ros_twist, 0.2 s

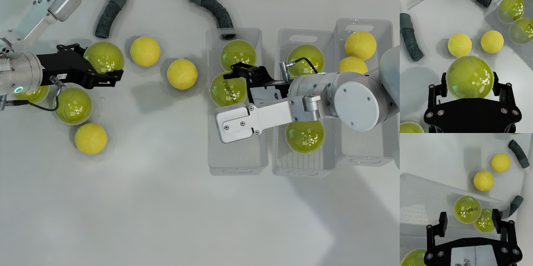R 577 -59 134, 28 56 -78, 83 27 49, 68. L 647 165 115, 40 -58 -71, -68 -71 20, 62. Camera 304 -2 867, 28 1 -96, -1 -100 -1

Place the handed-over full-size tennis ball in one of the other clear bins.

right_twist: {linear: {x: -0.129, y: 0.049, z: 0.138}, angular: {x: 0.75, y: 0.25, z: 0.52}}
right_gripper: {position: 0.070}
left_twist: {linear: {x: -0.185, y: -0.168, z: 0.077}, angular: {x: -0.42, y: 0.25, z: -0.56}}
left_gripper: {position: 0.049}
